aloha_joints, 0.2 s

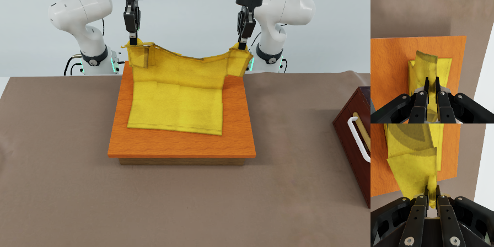R joints 30 -43 12 -141 -14 118 -39, 338 -164 336, 48 -4 -87, 87 -6 48, 12. L joints -21 -42 -17 -138 -4 118 -119, 354 166 326, 37 -7 -93, 93 -3 37, 12. Camera 1051 -40 870, -59 3 -80, 4 100 1
[-0.373, -0.739, -0.299, -2.407, -0.064, 2.065, -2.082, 0.13, 0.530, -0.755, 0.218, -2.452, -0.247, 2.068, -0.681, 0.14]

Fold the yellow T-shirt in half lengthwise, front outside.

[-0.405, -0.866, -0.332, -2.557, -0.089, 2.131, -2.132, 0.00, 0.567, -0.861, 0.240, -2.581, -0.220, 2.114, -0.629, 0.00]
